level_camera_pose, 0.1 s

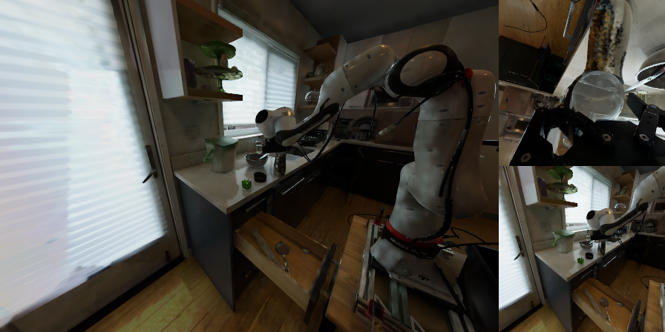R 209 214 897, 45 59 67, -89 22 41, 88. Camera 413, 0 36 93, 100 -1 0
R552554474545559567411522541088

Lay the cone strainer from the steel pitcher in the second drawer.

R553554474544559568411521540088
